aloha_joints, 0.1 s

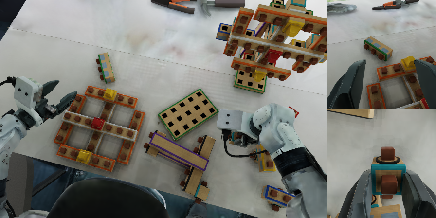R joints -69 -61 64 13 11 26 74, 310 -187 51, -2 17 -98, 100 -1 -3, 31. L joints 6 52 36 -22 -49 42 -28, 300 276 144, 90 -30 -31, -31 -95 1, 56. Camera 90 -33 687, 37 9 -92, 24 -97 0
[0.112, 0.900, 0.627, -0.389, -0.861, 0.730, -0.487, 0.68, -1.206, -1.067, 1.113, 0.235, 0.198, 0.454, 1.287, 0.38]

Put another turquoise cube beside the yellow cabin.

[0.112, 0.900, 0.627, -0.389, -0.861, 0.730, -0.487, 0.67, -1.195, -1.039, 1.119, 0.261, 0.184, 0.436, 1.256, 0.00]
